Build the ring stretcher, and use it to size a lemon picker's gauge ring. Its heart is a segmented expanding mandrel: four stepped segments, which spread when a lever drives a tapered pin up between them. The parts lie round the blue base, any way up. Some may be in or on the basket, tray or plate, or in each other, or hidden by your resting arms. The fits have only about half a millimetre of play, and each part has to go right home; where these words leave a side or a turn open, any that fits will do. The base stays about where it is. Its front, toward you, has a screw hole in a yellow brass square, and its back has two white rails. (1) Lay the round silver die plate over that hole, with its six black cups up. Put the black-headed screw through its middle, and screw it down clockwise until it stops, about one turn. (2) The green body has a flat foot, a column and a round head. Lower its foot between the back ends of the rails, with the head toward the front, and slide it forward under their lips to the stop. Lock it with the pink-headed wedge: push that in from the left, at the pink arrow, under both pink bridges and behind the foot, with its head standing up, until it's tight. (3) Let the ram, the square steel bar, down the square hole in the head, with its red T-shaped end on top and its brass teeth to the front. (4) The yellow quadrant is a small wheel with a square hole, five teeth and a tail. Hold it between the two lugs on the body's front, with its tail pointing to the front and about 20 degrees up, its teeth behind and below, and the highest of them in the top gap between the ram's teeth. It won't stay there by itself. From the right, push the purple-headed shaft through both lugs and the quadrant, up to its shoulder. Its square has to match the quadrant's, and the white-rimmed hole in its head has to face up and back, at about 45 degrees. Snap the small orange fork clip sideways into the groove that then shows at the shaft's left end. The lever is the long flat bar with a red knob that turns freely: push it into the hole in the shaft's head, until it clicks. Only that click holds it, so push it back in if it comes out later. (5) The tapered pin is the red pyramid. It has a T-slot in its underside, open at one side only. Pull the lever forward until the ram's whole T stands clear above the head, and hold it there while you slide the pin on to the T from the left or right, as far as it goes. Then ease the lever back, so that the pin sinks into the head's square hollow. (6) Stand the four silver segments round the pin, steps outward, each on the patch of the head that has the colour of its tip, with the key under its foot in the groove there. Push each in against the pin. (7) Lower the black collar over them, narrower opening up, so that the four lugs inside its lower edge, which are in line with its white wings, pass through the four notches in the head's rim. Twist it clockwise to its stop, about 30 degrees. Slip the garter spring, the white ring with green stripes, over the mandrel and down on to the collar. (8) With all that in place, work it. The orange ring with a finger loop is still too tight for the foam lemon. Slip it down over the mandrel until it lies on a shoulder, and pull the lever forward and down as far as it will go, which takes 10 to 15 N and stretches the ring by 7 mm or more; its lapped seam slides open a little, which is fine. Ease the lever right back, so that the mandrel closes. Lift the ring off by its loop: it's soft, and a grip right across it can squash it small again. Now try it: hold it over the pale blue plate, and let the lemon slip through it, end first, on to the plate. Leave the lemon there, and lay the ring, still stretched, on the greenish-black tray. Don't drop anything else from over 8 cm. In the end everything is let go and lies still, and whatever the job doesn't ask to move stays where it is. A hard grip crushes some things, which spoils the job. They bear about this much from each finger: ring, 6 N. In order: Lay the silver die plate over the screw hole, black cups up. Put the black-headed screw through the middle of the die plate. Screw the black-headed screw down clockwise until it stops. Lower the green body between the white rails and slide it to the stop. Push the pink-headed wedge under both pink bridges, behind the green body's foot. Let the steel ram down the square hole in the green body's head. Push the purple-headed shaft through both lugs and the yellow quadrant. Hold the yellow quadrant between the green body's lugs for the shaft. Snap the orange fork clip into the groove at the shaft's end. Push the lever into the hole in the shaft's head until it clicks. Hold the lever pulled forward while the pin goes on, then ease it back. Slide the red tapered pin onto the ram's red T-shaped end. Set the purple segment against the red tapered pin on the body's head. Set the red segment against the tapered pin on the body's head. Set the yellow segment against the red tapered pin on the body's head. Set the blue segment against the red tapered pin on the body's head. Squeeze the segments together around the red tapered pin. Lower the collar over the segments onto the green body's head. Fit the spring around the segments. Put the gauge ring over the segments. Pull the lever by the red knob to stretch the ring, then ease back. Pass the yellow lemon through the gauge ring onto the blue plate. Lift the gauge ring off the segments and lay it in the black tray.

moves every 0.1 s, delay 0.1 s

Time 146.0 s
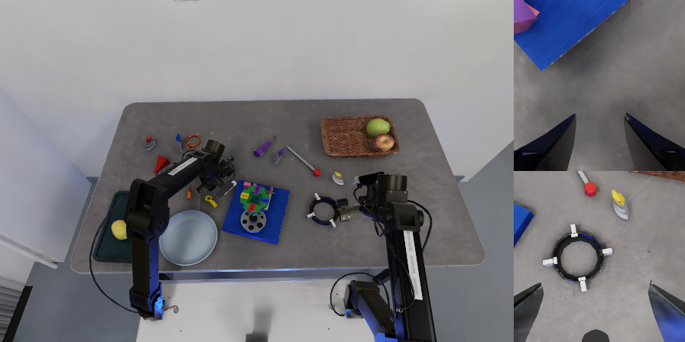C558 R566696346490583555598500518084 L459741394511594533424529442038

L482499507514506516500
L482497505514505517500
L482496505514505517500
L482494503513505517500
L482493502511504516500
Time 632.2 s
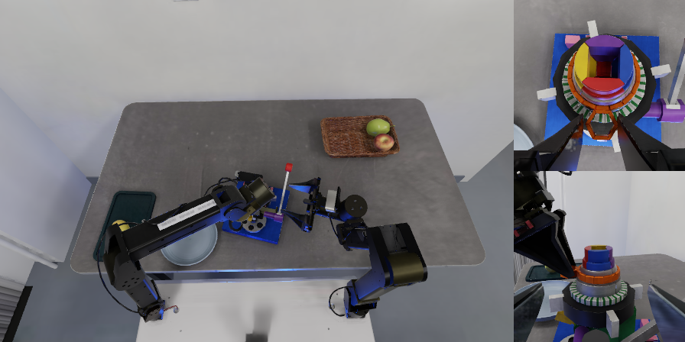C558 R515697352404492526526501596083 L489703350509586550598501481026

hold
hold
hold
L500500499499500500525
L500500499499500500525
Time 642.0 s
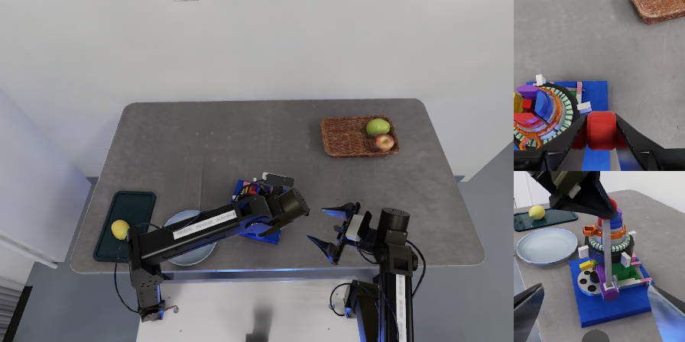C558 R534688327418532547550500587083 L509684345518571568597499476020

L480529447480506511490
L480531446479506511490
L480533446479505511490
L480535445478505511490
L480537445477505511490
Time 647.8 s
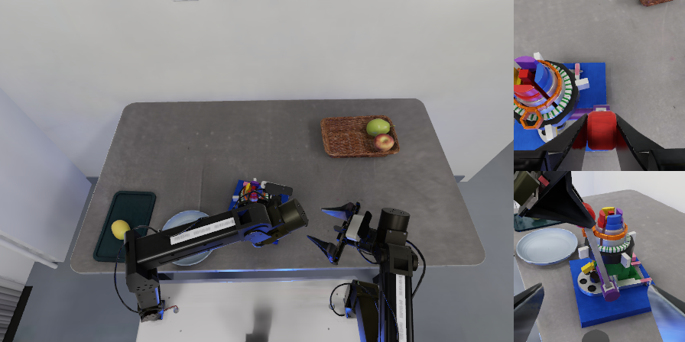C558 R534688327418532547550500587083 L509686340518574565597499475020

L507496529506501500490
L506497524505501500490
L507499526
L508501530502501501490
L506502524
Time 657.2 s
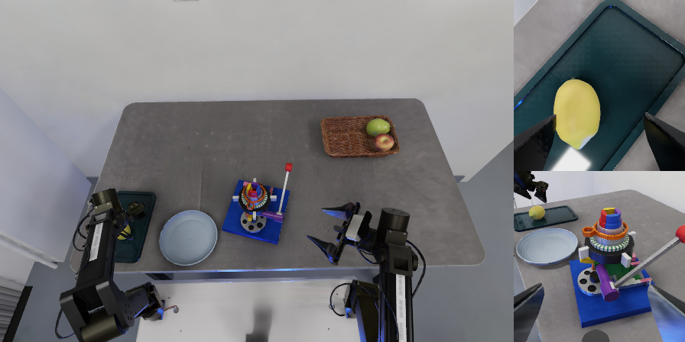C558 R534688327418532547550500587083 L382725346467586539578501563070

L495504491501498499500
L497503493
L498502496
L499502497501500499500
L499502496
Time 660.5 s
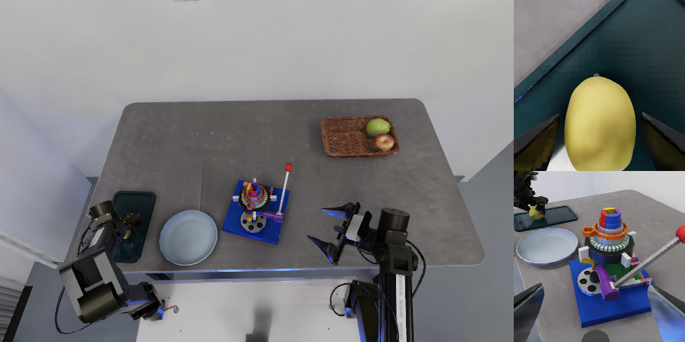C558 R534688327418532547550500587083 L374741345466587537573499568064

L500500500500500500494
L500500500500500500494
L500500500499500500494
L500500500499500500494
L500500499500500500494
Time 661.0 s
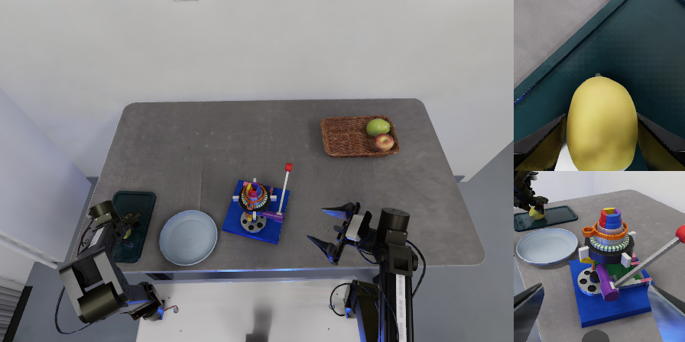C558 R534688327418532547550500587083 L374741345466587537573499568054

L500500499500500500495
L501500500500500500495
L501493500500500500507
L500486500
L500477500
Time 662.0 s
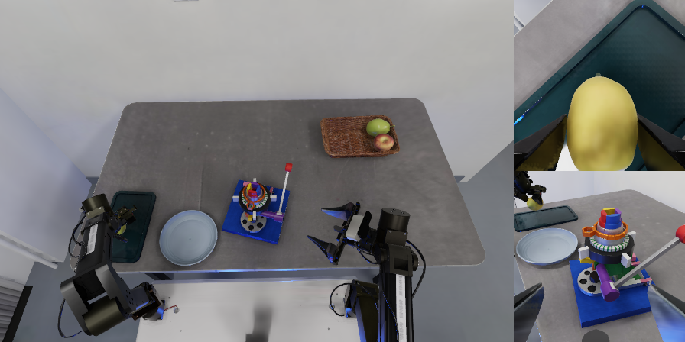C558 R534688327418532547550500587083 L374730345466586537573499569053

hold
hold
hold
hold
hold
hold
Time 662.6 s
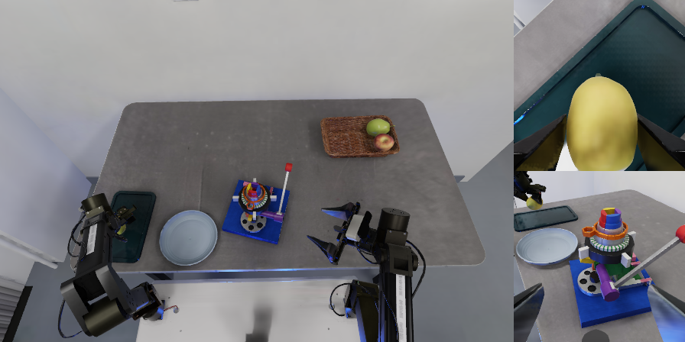C558 R534688327418532547550500587083 L374730344466587536573500569053

hold
R498497510495501499500 L505499509503504499500
R496495519491501499500 L510497519506507498500
R493493531488504499493 L514495527509510497500
R490493535487505500493 L516493529510511497500
R490492537488506500495 L516493528510511498500
R486493535489506500494 L516492527509511498500
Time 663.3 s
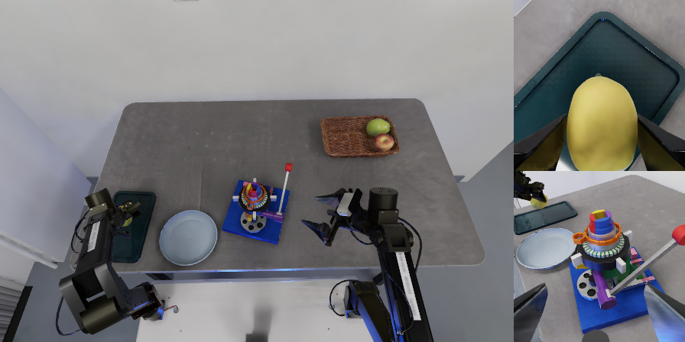C558 R530685337419540542551513585077 L380728353474584548580490559053

R482494534490507501495 L517492527509511498500
R480494535491507501500 L518491527510511497500
R488496524495506501500 L512494518507508498500
R486497522495506501495 L512493517507508499500
R479496524494506502495 L516492519507510498500
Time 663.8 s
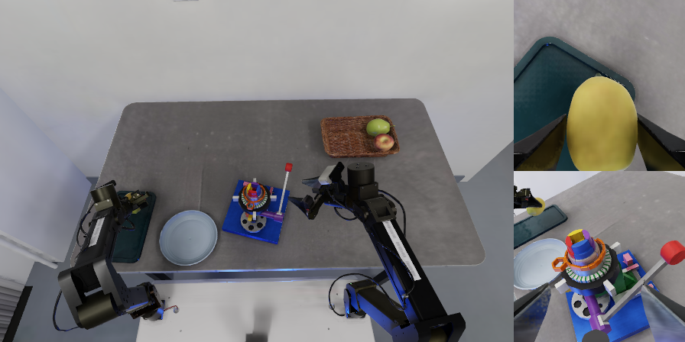C558 R521683350421546542556525579072 L386725363486578561587481545053

R474496530494506503500 L520490522509512498500
R484497521496505502500 L514492515507508498500
R482497519496506502500 L514492514507508499500
R475497520496506503500 L518491516507509498500
R468498524495507504500 L522489519509512498500
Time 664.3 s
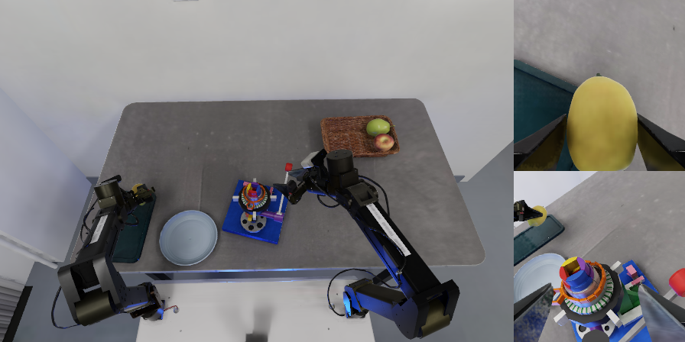C558 R511682359423548542560533573068 L394722370497571570592474530053

R481498518497505503500 L514492514507508498500
R480497516497505503500 L514492513507508499500
R472498516496506504500 L519490514507510499500
R465499519495507505500 L524487516509512498500
R479500514497506504500 L516491511507508498500
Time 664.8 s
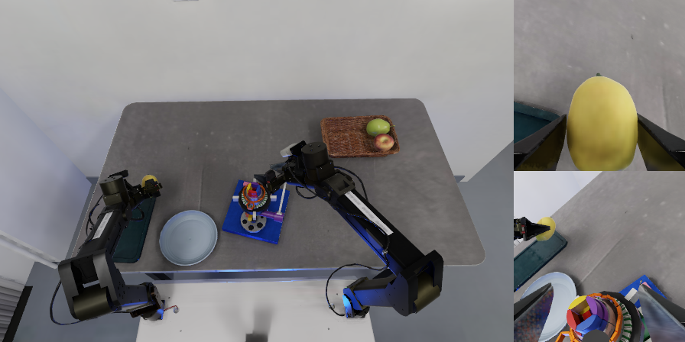C558 R497682365423547543562541566068 L402718377510563577594469513053

R478499512498505504500 L515491510507508499500
R470499512497506505500 L519490510507510499500
R462501513496506505500 L525488512508513498500
R477500510497505504500 L517491508506509498500
R477500508497505505500 L517490507507509499500
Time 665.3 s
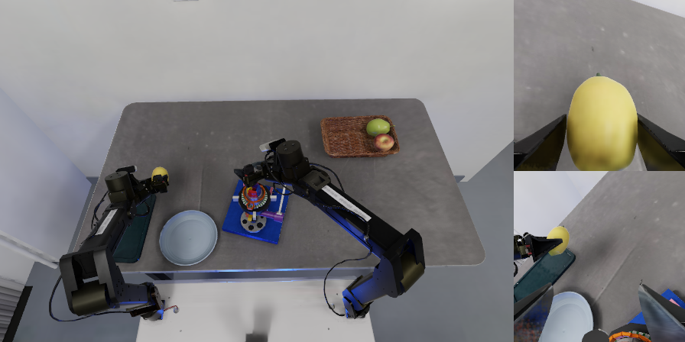C558 R484683369423545545563549560068 L411714382524555580594465496053

R470500508497506506500 L522489508508511499500
R464502507496506506500 L525487509509512498500
R472502506497505505500 L530485508510514497500
R481501506498505504500 L533481507512516497500
R490500505499504502500 L524486505509512498500
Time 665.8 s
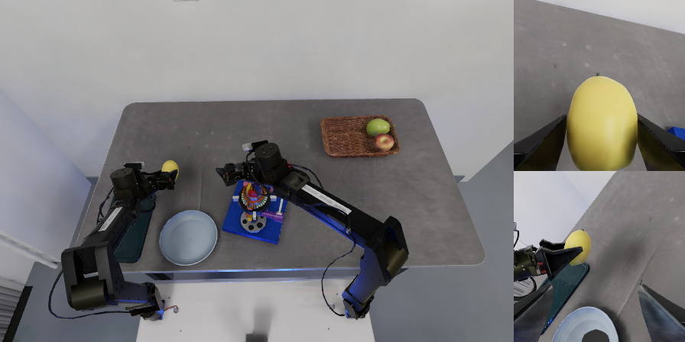C558 R471684370422543546562557554068 L422709385539544581590464476053

R495500504 L525486503509513499500
R499500505 L530485502511515499500
R499502504 L524488500509512499500
R499502504 L524486498509513498500
R499502504 L528485497510515498500
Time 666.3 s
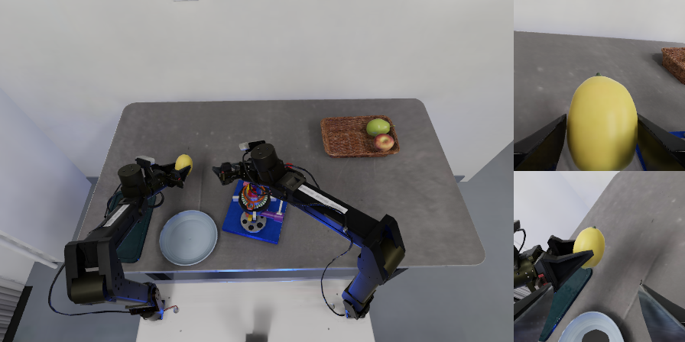C558 R469683370422542547563558552068 L433703386556532576582466454053

R500502504 L536482494512519498500
R500502504 L536482492513519498500
R499502504 L533483490513518498500
R500502504 L529486490512516498500
R500502503 L522489491509513499500
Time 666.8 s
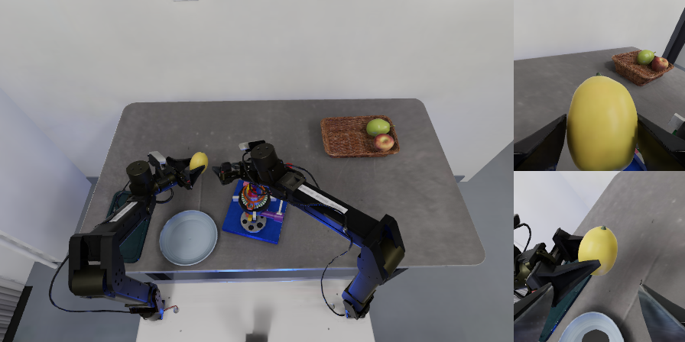C558 R469683370422542547563558552068 L449695383576518563565473429053

R500502503 L517492492507511499500
R500503503 L514494492506509499500
R500503503 L512495493505508499500
R500502503 L510496494505506500500
R500502504 L509498495504505500500
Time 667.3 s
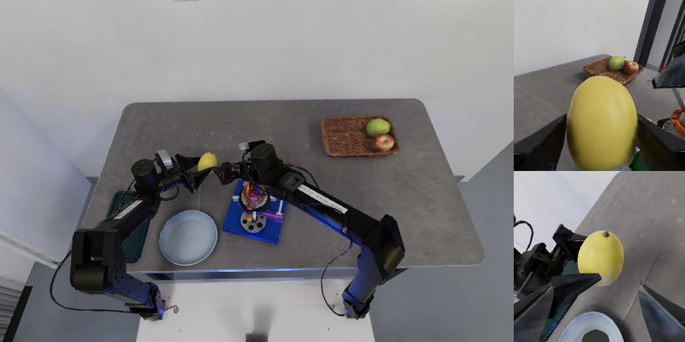C558 R469683370422542547563558552068 L456692380585511552553480418053

R500502503 L507498496503505500500
R500502503 L507498496503505500500
R500502504 L507498495503505500500
R500502503 L506499495503504500500
R500502503 L504500497502503500500
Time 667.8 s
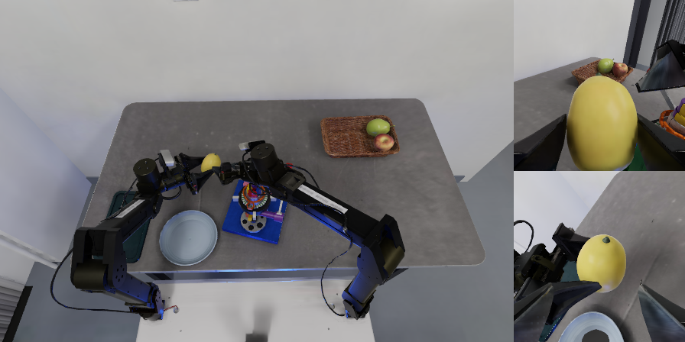C558 R469683370422542547563558552068 L459690378588509547548484414053

R500502504 L502501499
R500502503 L501502500
R500502503
R500502503
R500502503
R500502504
R499502503
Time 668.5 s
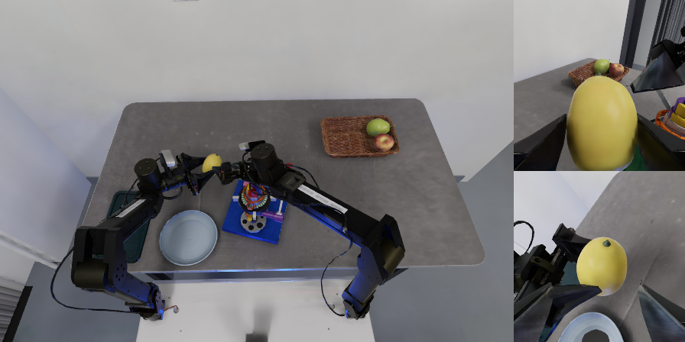C558 R469683370422542547563558552068 L460690377589508545546485413053

R499501502
hold
hold
hold
hold
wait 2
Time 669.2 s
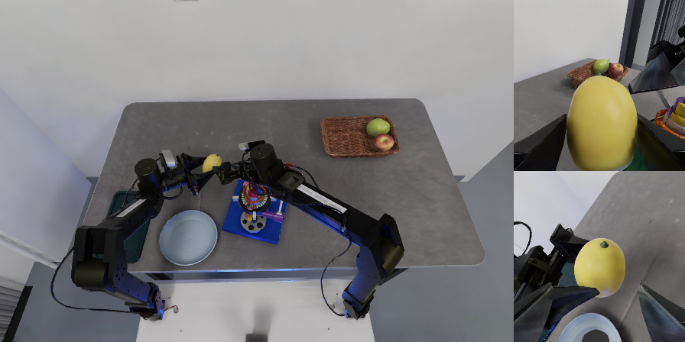C558 R469684371423542548563558551068 L460690377589508545546485412053

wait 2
R496503505499500501500
R492505510
R489508512498500501500
R489507511
R491505508
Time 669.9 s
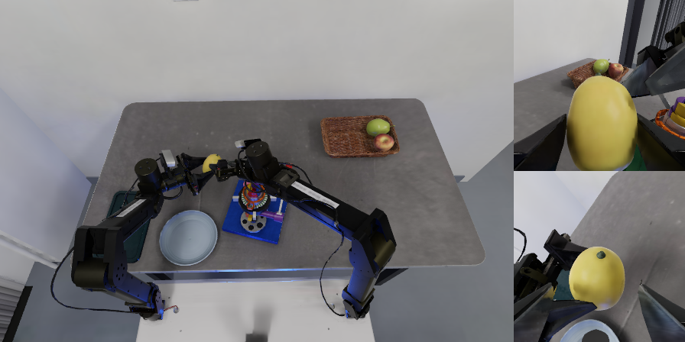C558 R465686374423542548563559550068 L460690377589508545546485412053

R493504506
R493503505
R493503504
R493503503
R495502502
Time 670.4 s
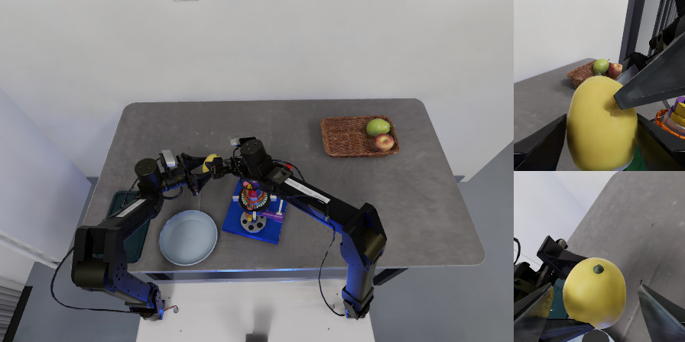C558 R462688377423542548563559550068 L460690377589508545546485412053

R496503502
R495504503
R496503502
R498502501
hold
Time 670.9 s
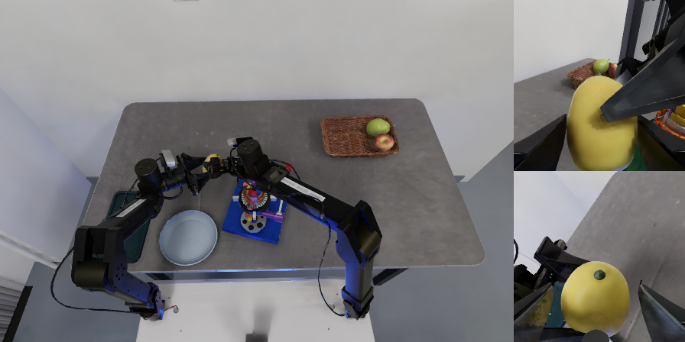C558 R460689378423542547563559550068 L460690377589508545546485412053

R500500500499500500495
R500501500499500500495
R500502500499500500494
R500503499499500499494
R501503500500500499494
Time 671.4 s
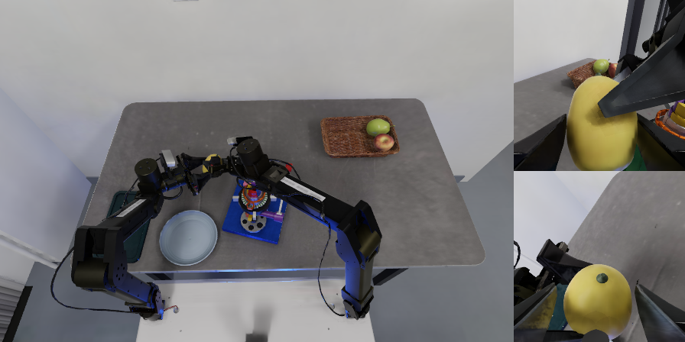C558 R460688378422541548563560550061 L460690377589508545546485412053

R501503500500500499494
R500502499499500499494
R500502499499500500494
R500502499499499500494
R500502499500499500494
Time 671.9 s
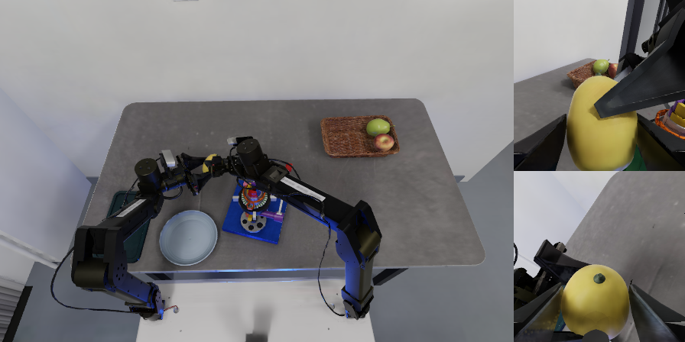C558 R460688379423542548563559549052 L460690377589508545546485412053

R500502499500499500494
R500502499500499500495
R500502499499499500507
R500502499
R500502498
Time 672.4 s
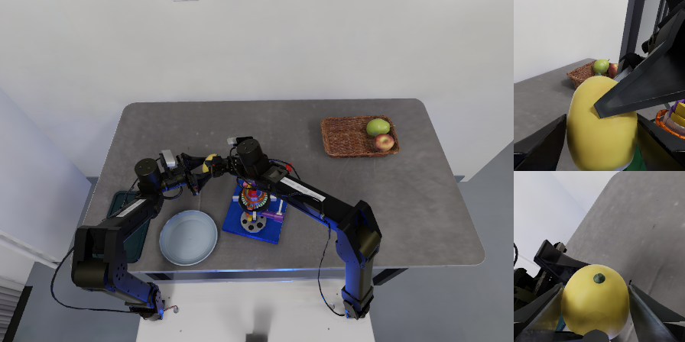C558 R460688379423542548563560549051 L460690377589508545546485412053

R500502498
R500502499
R500502499
R500502498
R500502498
R500502499
R500502499
R500502498
R500502498
R500502499
R500502499
R500502499
R500501498
R500501498
R500501499
R500501499
R500501499
R500501499
R500501499
R499501498
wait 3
L500500500500500500514
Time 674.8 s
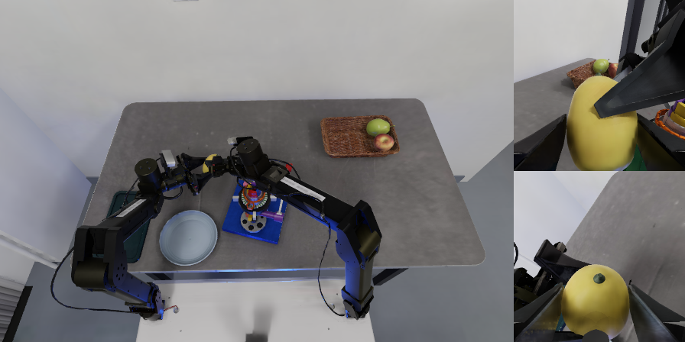C558 R460689379423542548563560549051 L460690377589508545546485412053

L500500500500500500513
L500500500500500500508
hold
R501500502
hold
L495499498
L490499496
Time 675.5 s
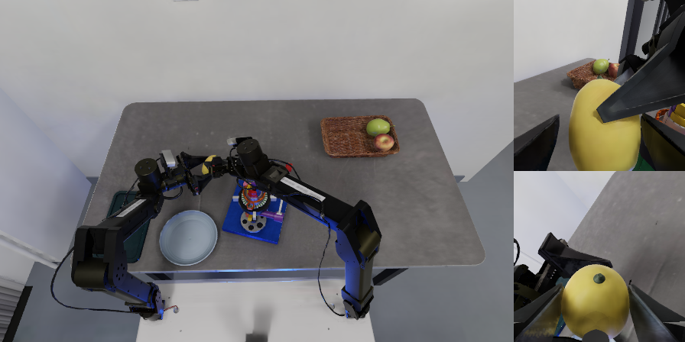C558 R460689378422542547562560550051 L460690377589508545546485412065

L485499492
L485499491
L486499492
L489499493
L491499494
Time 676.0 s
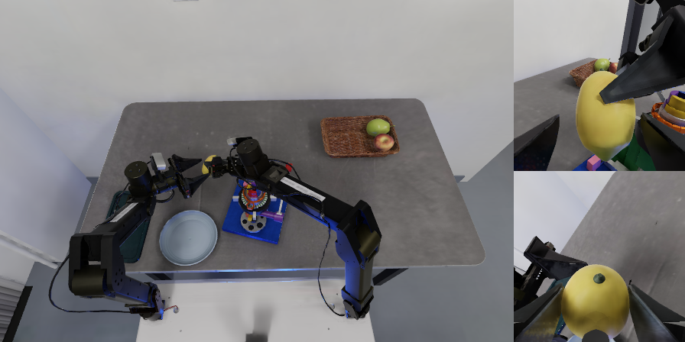C558 R460689378422542547563560550051 L454690375589508546546484413065

L493500495
L493500495
L493500495
L494499495
L494499496
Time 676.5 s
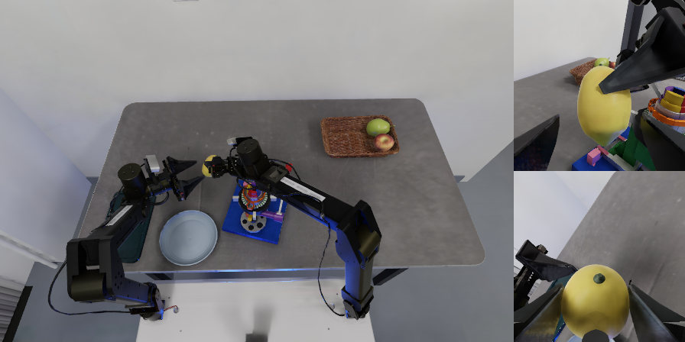C558 R460689378422542547563560550051 L450689373589508545546484413065

L497500497
hold
hold
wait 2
R509499504504500497500 L505495500496499500495
R517498509507499494500 L510490500493497499495
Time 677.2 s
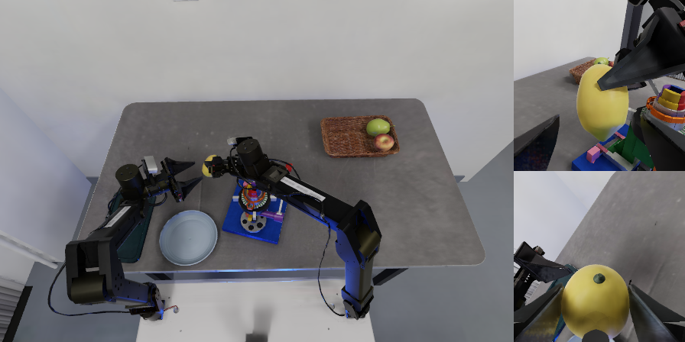C558 R460689378423542547563560550051 L449689372589508545546484413065

R528496514511499490500 L515484498489495500494
R534494515513498488500 L517483496485493500494
R526495510510498490500 L512488497487494500494
R527497508510497489500 L511491494486494501494
R530497507511496487500 L512489490485493502494
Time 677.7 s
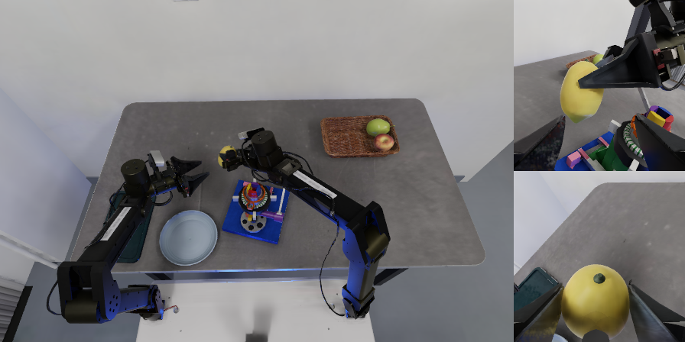C558 R472687386428545554570543558051 L456682369586516548551471419055

R526496507510497489500 L510488490489495502494
R527496506510496489500 L509495490488494503495
R530498505510496487500 L511499488485493504500
R527497504508497489500 L510498490489494503500
R527496503509496488500 L513506495488493505500
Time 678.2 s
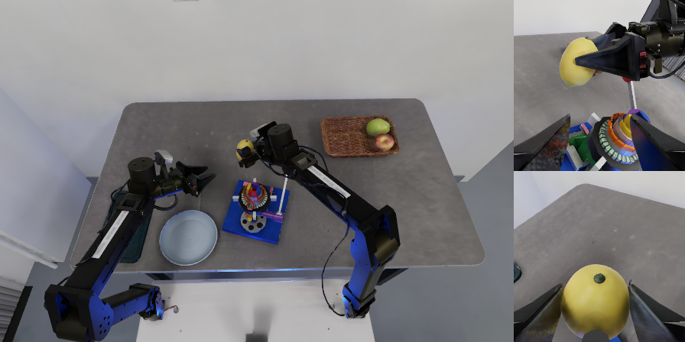C558 R486685391435548559573521565051 L462679363581529550558458430047

R531497503510495486500 L518516498486491507500
R524497502507496490500 L513512499490494505500
R514498499504497493500 L512514499490492506500
R507500497503496495500 L518516498489491509500
R506498497502497497500 L522520492488490512500
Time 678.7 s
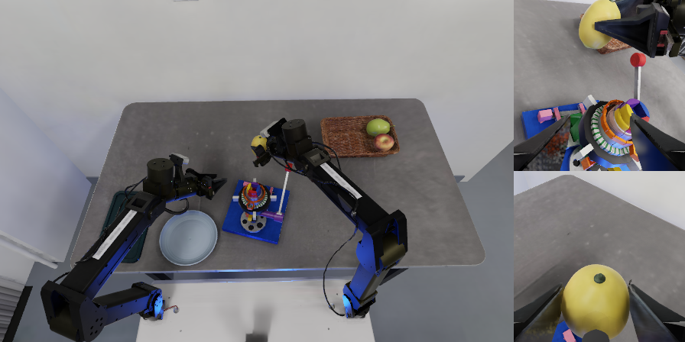C558 R496684393440551562572502569051 L470685361573546551568453444047

R503497497 L520523490488488514500
R499499496 L517520487491487515500
R499499496 L515519485493487516500
R499499496 L511514482497487517500
R499499496 L509512481500487518500
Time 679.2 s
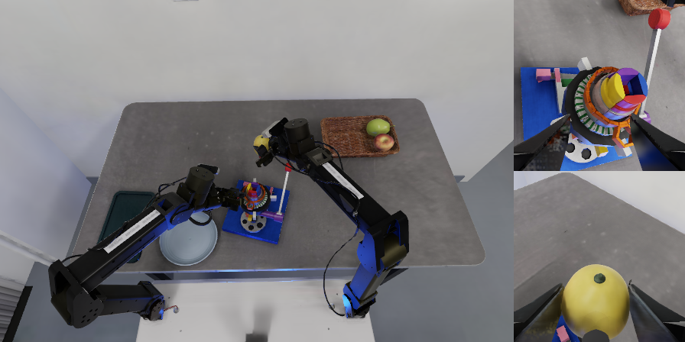C558 R498684393440551562572500570051 L481695353553569550585463462047

R499499497 L506505481504489517500
R499499497 L504501484506490515500
R499499496 L501499489506492511500
R499499496 L500497492507493508500
R499499497 L500495493507494506500
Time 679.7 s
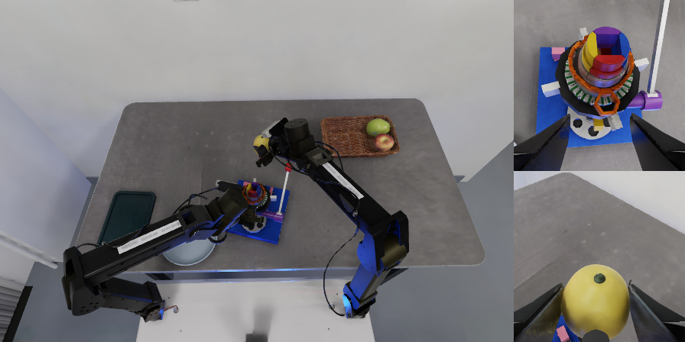C558 R498684393440551562572500570051 L485697344530576558594486470047

R499499497 L501493495507495505500
R499499496 L500494496506496504500
R499499496 L500494497505496504500
R499499497 L500495498504497503500
R499499497 L500495498504497503500
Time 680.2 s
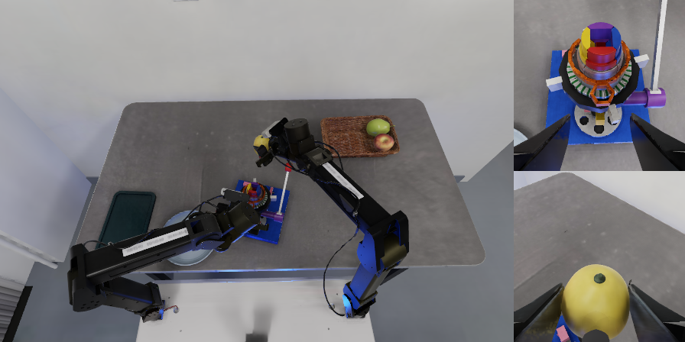C558 R498684393440551562572500570051 L486696340522573565596496473047

R499499496 L500494497505498503500
R499499496 L499495499505498502500
R499499497 L499496501503498501500
R499498497 L499497503502498500500
R499498497 L499497503
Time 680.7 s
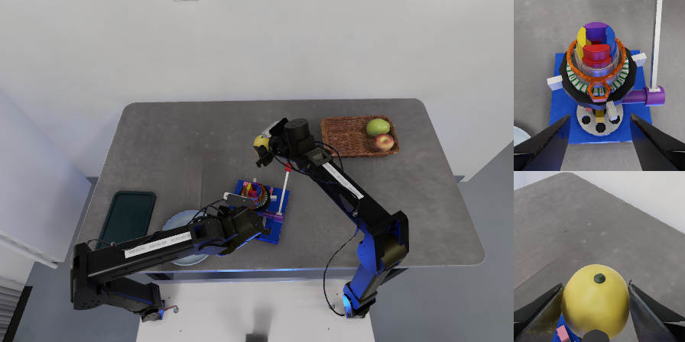C558 R498684393440551562572500570051 L486695338519571567596500473047

R499498496 L499497503
R499498497 L499497503
R499498497 L499497503
R499498497 L499497503
R499499497 L499497503
R499499497 L499498502
R499499497 L500499501
R499499497 L500499501
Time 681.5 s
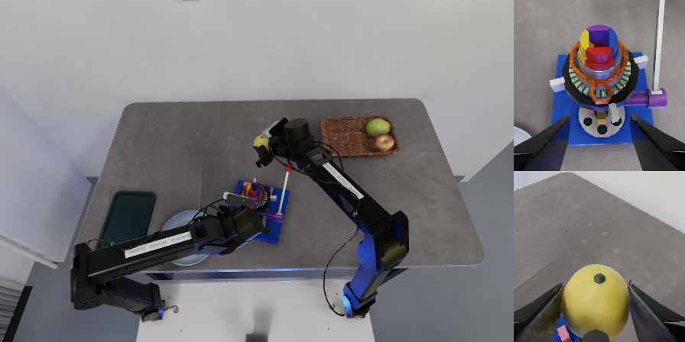C558 R498684393440551561571500570051 L486694339518571568597500474047

R499499497
R499499497
R499499497
R499499498
hold
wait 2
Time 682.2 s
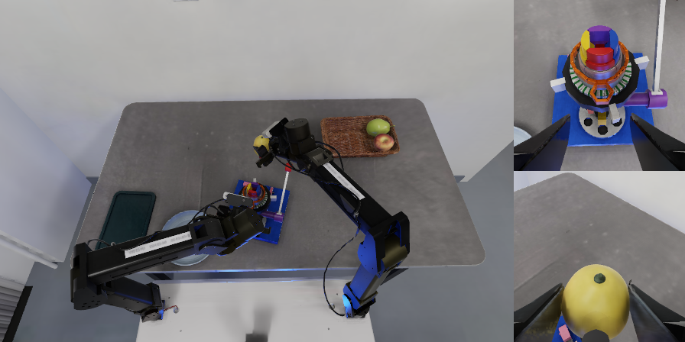C558 R498684393439551561571500570051 L486694339518571569597500474047

hold
L502503504500499499500
L503507508500498499500
L505512512500497499500
L505516513500497499500
L505515513
L505513512
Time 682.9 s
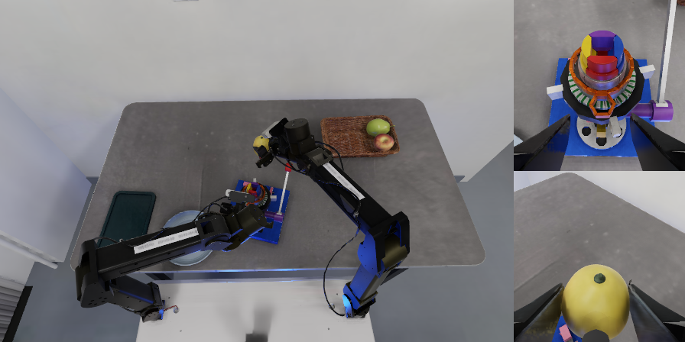C558 R498684393439551561571500571051 L487698344516570570598499479047

L505513510
L504514509
L504511506
L503508504
L502505501
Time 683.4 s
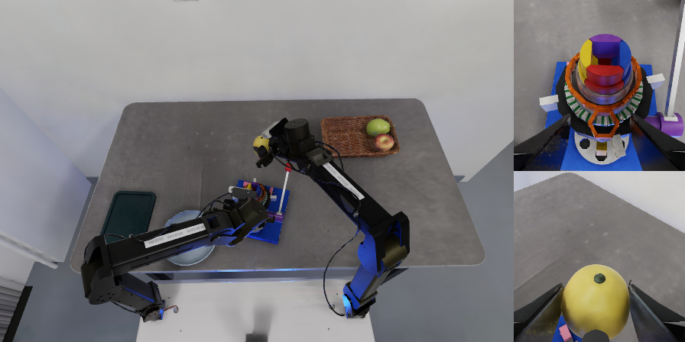C558 R498684393439551561571500571051 L489702349516569571598498480047

L501504499
L502504498498501500495
L502504498498501500495
L501503498499501501495
L501502498499501501495
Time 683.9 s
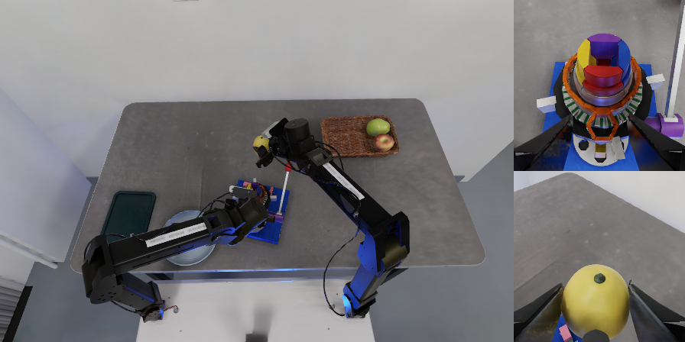C558 R498684393439551561571500571051 L489703349516569570598498480043

L501502498499501501495
L500502498499501500495
L500502498499501500495
L500502498499501500495
L501502498499501500495
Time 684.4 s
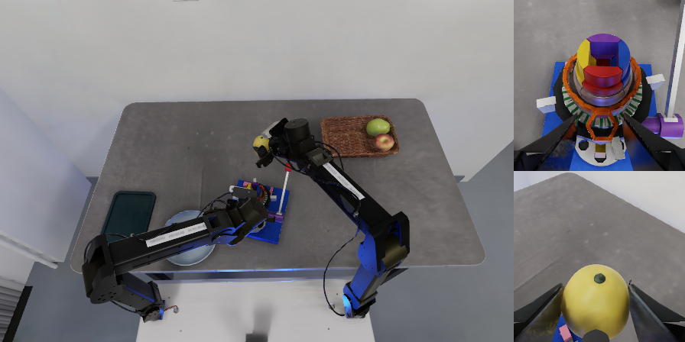C558 R498684393439551561571500571051 L489703349516569570598498480035

L501502498499501500495
L501502498499501500495
L501502498499501500495
L501502498499501500495
L500502499499501500495
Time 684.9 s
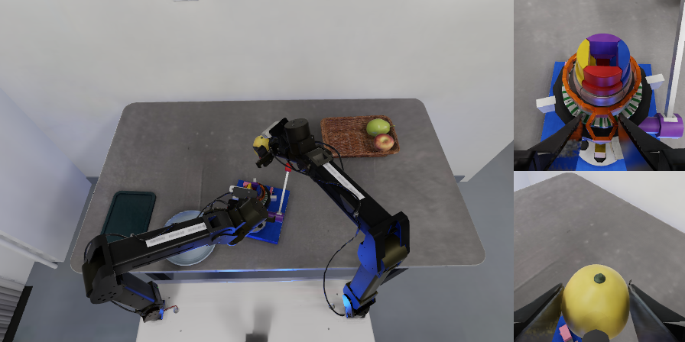C558 R498684393439551561571500571051 L489703349516570570598498480027

L500502499499501500495
L500502499499501500495
L500502499499500501495
L500496499499500501508
L500490499
